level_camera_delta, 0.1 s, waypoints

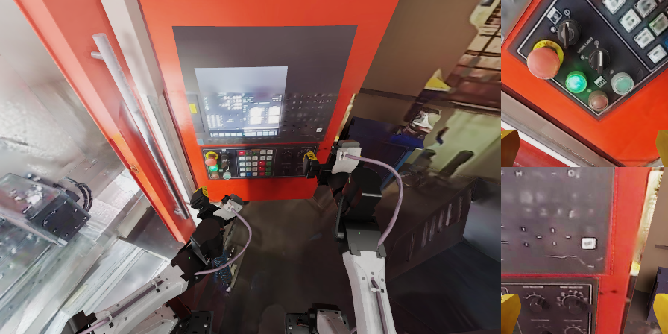R 215 434 426, -5 2 100, 100 0 5, 93. L -118 587 392, -4 2 100, 70 72 1, 93. Camera 1936, -1 75 66, 100 1 0

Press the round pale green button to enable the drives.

done
